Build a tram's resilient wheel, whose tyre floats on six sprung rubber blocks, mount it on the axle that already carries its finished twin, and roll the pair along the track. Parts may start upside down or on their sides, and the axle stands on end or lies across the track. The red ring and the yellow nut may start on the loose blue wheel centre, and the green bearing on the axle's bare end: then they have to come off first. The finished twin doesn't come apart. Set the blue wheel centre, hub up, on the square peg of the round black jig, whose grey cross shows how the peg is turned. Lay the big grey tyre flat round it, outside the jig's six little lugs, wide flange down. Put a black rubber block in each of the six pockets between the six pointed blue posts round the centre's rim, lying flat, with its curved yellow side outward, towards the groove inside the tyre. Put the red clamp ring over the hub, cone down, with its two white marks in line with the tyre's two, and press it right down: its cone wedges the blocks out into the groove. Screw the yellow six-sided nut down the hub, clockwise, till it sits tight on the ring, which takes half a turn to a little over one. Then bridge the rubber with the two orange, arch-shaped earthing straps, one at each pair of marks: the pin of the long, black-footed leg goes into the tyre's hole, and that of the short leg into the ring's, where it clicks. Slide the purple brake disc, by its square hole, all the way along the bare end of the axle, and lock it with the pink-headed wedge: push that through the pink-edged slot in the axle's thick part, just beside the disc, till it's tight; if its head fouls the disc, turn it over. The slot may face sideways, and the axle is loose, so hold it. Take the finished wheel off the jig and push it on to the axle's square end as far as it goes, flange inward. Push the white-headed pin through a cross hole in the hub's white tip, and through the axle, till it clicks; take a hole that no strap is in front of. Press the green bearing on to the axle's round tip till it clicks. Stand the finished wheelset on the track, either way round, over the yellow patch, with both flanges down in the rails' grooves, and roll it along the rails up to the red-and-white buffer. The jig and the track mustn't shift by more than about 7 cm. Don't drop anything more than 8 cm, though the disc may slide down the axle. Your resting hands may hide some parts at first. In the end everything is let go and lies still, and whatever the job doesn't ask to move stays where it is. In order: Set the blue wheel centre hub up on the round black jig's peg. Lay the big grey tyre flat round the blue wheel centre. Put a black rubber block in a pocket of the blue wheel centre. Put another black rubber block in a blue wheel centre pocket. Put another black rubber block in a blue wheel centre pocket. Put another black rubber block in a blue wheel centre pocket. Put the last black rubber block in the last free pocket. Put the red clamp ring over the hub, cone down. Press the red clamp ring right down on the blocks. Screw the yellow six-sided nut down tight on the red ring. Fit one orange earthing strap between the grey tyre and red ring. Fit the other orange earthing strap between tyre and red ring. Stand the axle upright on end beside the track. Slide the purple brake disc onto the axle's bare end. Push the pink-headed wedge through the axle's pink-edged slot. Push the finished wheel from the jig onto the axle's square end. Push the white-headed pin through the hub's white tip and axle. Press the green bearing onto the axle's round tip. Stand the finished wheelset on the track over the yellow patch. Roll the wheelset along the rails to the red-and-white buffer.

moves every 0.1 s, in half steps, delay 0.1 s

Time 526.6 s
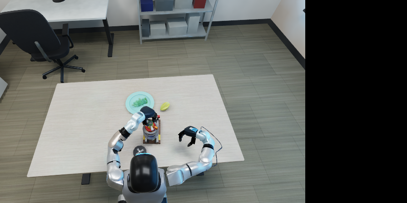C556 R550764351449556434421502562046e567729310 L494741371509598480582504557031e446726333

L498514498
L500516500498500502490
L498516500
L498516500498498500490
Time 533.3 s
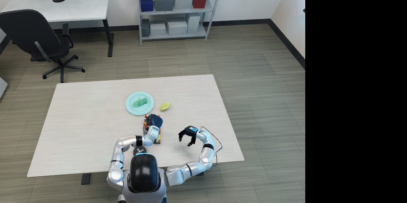C556 R550764351449556435422501562046e567729310 L497749370459588525558504582049e458726333

L495508510504498500505
L496508508504498500505
L496506508504498500505
L496500506504500500505
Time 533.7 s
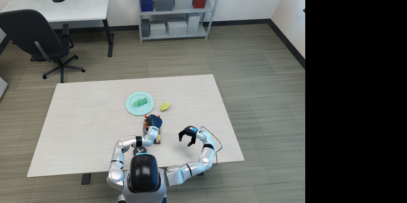C556 R550764351449556435422501562046e567729310 L496751371459588525557504582049e458727333

L498498506502500500505
L498496506502500500505
L498498506502498500505
L498498506502498498505
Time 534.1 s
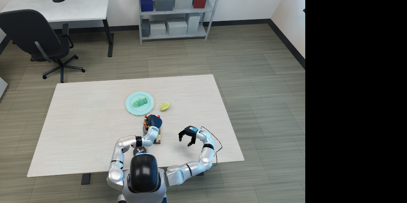C556 R550764351449556435422501562046e567729310 L496751371459587526558504582049e458727333

L498496506502498498505
L498496504502498498505
L498496506502498498505
L498496506502498500505
L498496506502498500505
L498496506502498500505
L500496504502498498505
L500496504502500498505
L500496504502500498505
L498498504502498500505
L498498504502498500471
L498498504502498500470
L498498504502498500479
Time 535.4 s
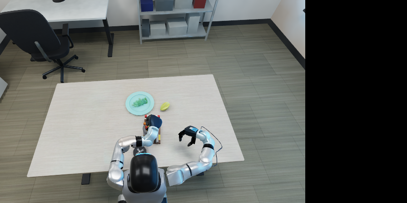C556 R550764351449556435422501562046e567729310 L496752371459587525557503582041e458727333

L498498504502498500490
L498498504502498500490
L500496504502498500490
L500496504
L500498504
L500498502
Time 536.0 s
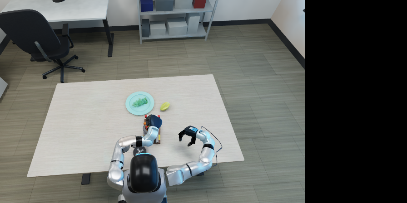C556 R550764351449556435422501562045e567729310 L496752371459587525557503582035e458727333

hold
L500496502
L498498504
L498498504
L500496504
L500498502
L500498502
hold
L500498502
L500498502
L500490502
L500482502
L500474502
L498468506
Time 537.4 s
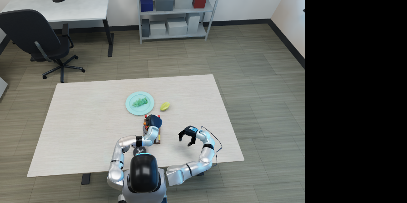C556 R550764351449556435422501562045e567729310 L496751371458587524556504582035e458727333

L500464506
L502462506
L502470504504502496490
L502478504504502496490
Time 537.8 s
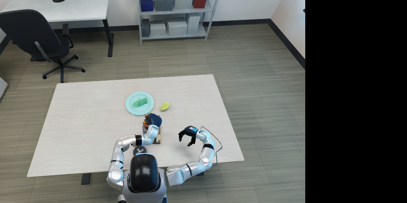C556 R550764351449556435422501562045e567729310 L495748371457587524556505583035e458725334

L502484504
L504486504
L504484506504500496490
L504484506506500496490
L504486506504500496490
L504484504506502496490
L502484504506502496490
L502484506506500496490
L502484506506500496490
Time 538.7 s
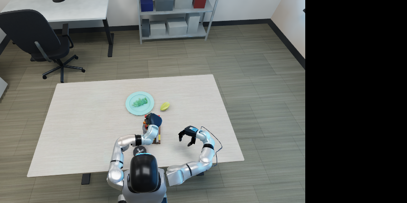C556 R550764351449556435422501562045e567729310 L495747371457587524557505582035e458724334

L502486506
L502486506
R508496502491510510519 L502470506
R516490505485520521519 L502454506
R513490513482528531514 L504438506506502498490
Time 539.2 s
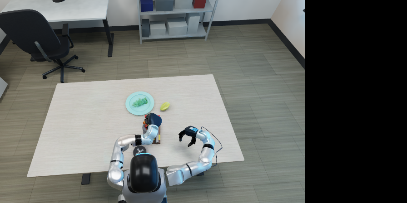C556 R551764351446553434423501564049e567730311 L495746371457587524556505583035e458723334

R509496516480530533510 L506436502504504496490
R501504520480530533508 L520440493504508498490
R495510524480530533506 L535442486504512496490
R485516527480530533506 L547446478506516496490
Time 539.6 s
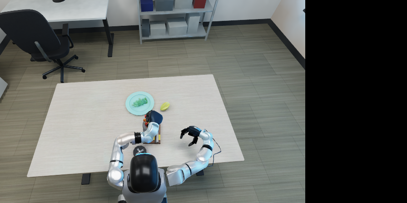C556 R552764354427533439435495576056e564736314 L497737370458587526558504581035e458718334

R480520529480530533505 L549452477506516496490
R472524529478530531505 L531466486506510498490
R466528530478530531505 L514478497504504496490
R458532532478528531500 L502486502
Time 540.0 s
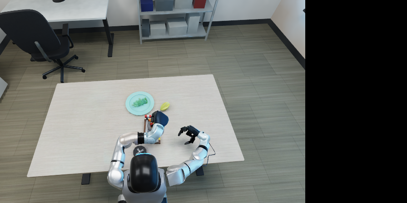C556 R548768359413511451451493587057e559742317 L504732366460586531565503576035e462715333

R450538531478526533500 L502486504
R452536532478528531500 L502486504
R448534531478530529500 L502486504
R443534527478528529500 L502486504
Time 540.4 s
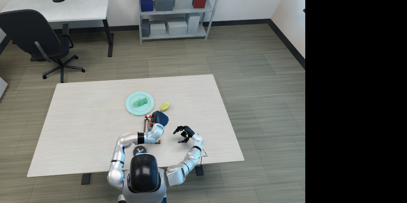C556 R540775364406487467468496595058e553747319 L504732366460586531565503576035e462715333

R433534523478524531500 L502486504
R427532520478524533500 L502488504
R429528516478524531500 L502488504
R449518509485514521500 L500488504
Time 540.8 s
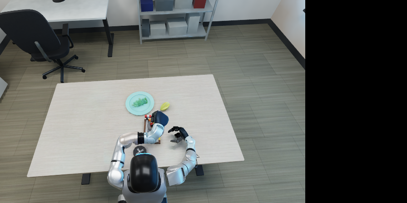C556 R530781368407467487485504599058e550752317 L504732366460587530565503576035e462715333

R452512506487512517500 L500488504
R454512504487514517500 L502488502
R448510499487512519500 L502488504
R462506498491506514500 L500488504
